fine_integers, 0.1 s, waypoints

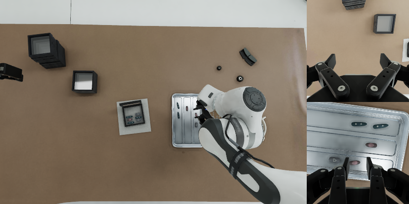R 508 -205 46, -2 21 -98, 99 11 0, 33. L 581 421 315, 3 -1 -100, 0 -100 1, 88. Camera 427 7 886, 15 -3 -99, 0 -100 3
50800,-20469,4592,-19811,-22223,-2186,3251,58130,42097,31528,31289,-8,512,8758

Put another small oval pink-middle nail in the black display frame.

50294,-20612,3712,-18668,-22738,-2179,3263,58128,42092,31533,31289,-10,513,8760
